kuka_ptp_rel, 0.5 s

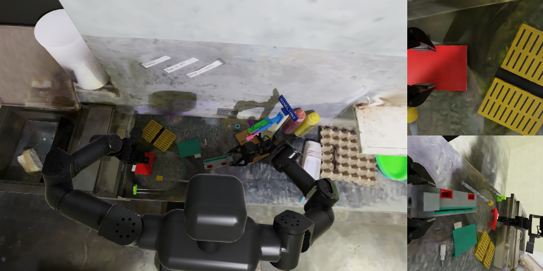R joints -33 -47 66 -80 -26 -16 64, 354 -96 86, -25 83 -50, 96 29 0, 48. L joints -83 73 -121 -99 119 48 21, 314 359 45, -2 -16 -99, -9 -98 16, 51. Camera 37 29 1284, 34 2 -94, 8 -100 1

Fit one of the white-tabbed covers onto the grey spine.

R: GRIP(3.4)
L: PTP_REL {A1 2.48, A2 -2.56, A3 -0.67, A4 1.94, A5 -0.66, A6 -2.76, A7 -1.23}
L: GRIP(100.0)
